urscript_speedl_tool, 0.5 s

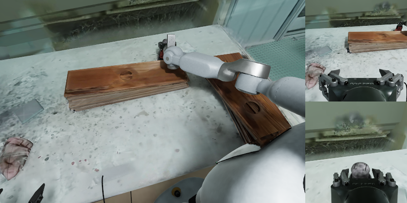R 81 685 909, -4 41 91, 100 1 4, 62. L -329 473 62, -8 58 81, 99 -1 11, 102. Camera 809, -1 83 56, 100 1 0

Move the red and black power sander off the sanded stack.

speedl(in_tool([0.007, 0.026, 0.016, -0.26, 0.00, 0.12]), a=5) # right
rq_move(200) # right
speedl(in_tool([0.000, 0.000, 0.000, 0.00, 0.00, 0.00]), a=5) # left
rq_move(0) # left
